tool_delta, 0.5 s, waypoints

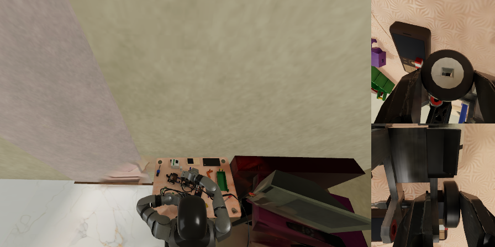R 79 1108 359, 1 100 -1, 36 0 93, 23. L 44 1088 259, 42 85 32, -90 33 30, 43. Camera 1145, 2 77 64, 100 -2 0

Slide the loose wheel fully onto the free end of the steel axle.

R500500500500500500477 L497500516486478515457
